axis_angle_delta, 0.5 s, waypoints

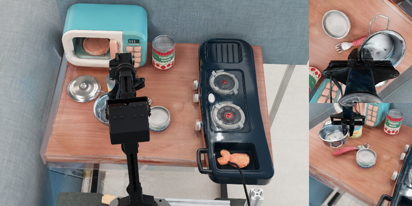R 306 64 84, 0 0 -100, -59 80 1, 8. Camera -374 -77 1102, 55 6 -83, 11 -99 0

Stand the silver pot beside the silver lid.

position: -0.9 7.0 -2.1; rotation: -0.06 -0.01 1.00 2.3; gripper: 0.0
